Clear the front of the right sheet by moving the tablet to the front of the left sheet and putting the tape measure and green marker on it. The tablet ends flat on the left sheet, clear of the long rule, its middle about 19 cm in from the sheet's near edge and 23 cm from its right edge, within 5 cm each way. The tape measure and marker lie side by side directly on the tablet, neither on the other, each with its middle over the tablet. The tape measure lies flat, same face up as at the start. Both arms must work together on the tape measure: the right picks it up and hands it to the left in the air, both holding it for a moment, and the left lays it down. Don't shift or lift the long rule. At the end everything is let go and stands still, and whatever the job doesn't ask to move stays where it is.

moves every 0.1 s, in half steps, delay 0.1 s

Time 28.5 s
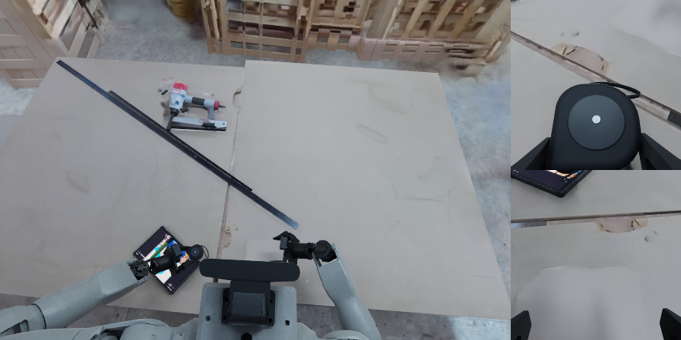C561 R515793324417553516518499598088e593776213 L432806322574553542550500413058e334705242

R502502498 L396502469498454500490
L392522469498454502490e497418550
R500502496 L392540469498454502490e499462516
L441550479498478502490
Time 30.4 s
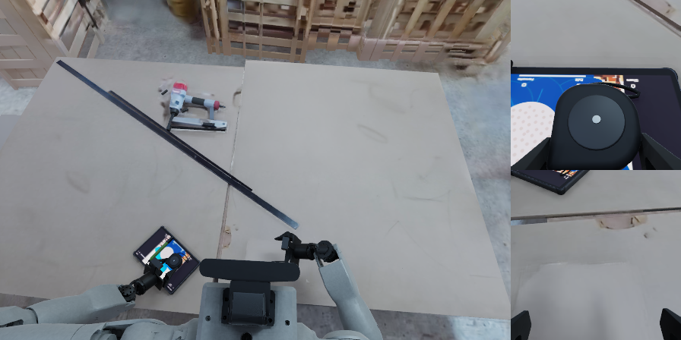C561 R516793323417553516518499598088e594775212 L411818316555553564576499435058e333699242

L498498500500498500521
hold
L494478490
L489456485
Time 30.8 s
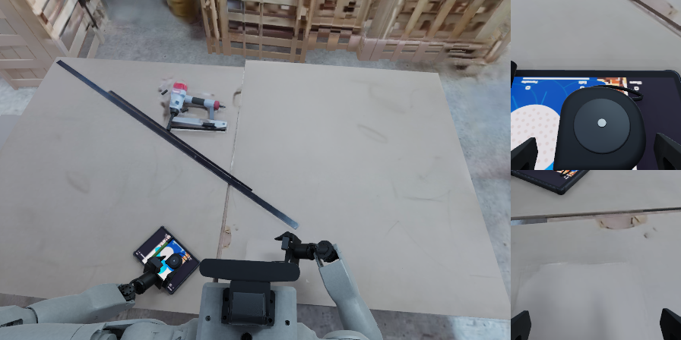C561 R516793323417553516518499598088e594775212 L410817317554553565577500436078e333697244

L472422463
L457404446
L436396421e525320605
L419384402e537310590
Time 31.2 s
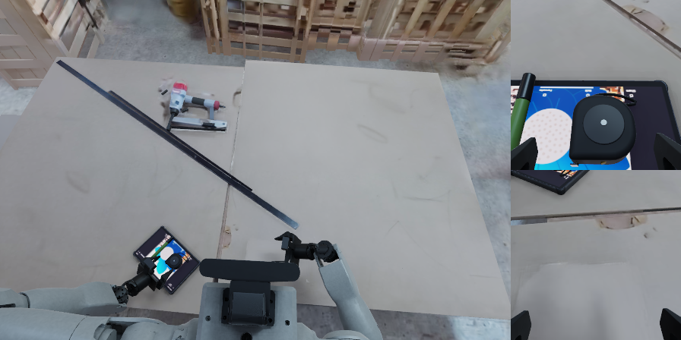C561 R516793323417553516518499598088e594775212 L407807313555552565577500436078e333682254

L415388406e537326566
L416388426e536344542
L436412453e529384527
L459442478e519426513
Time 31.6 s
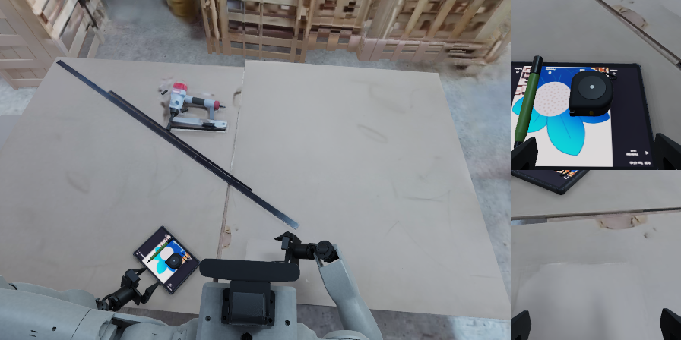C561 R516793323417553516518499598088e594775212 L397796299555554564577498436078e336664263

L488476505
L509494512
L506500498
L502500494
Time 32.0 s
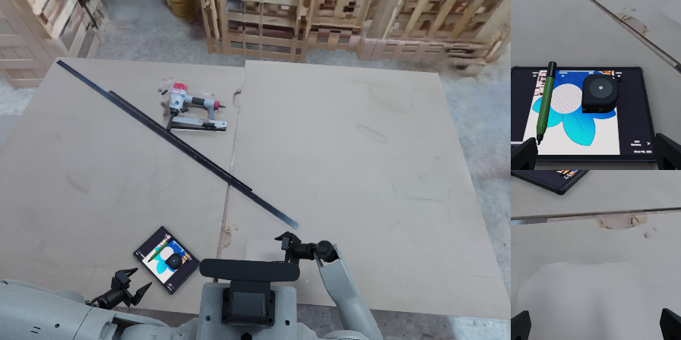C561 R516793323417553516518499598088e594775212 L394790299555553565576500435078e338655264

hold
hold
hold
hold
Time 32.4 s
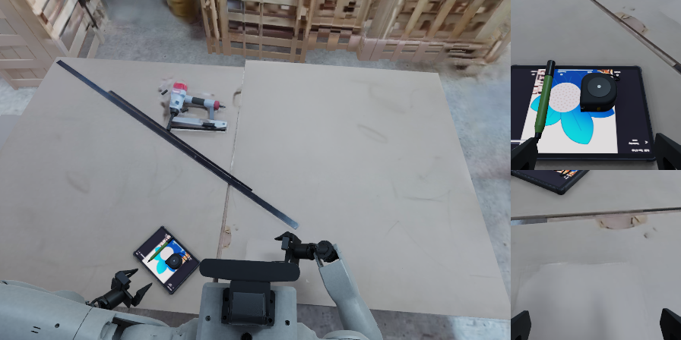C561 R516793323417553516518499598088e594775212 L394790298555553565577500436078e338656264

hold
hold
hold
hold
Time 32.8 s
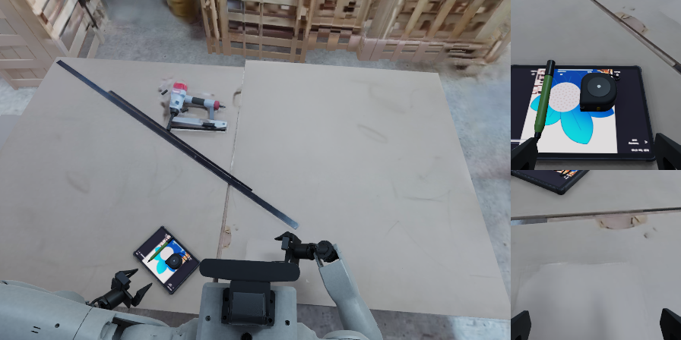C561 R516793323417553516518499598088e594775212 L394790298555553565577499436078e338656264

hold
hold
hold
hold
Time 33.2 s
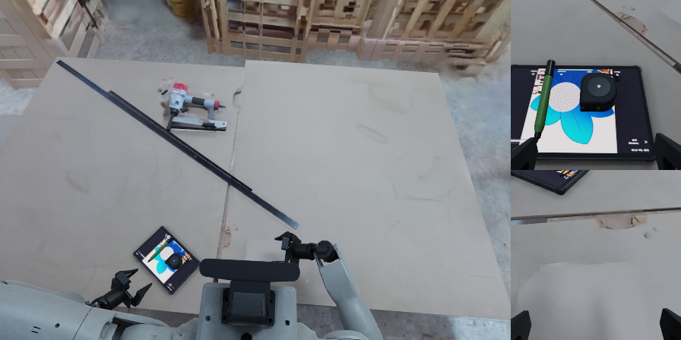C561 R516793323417553516518499598088e594775212 L394790298555553565577499436078e338656264

done
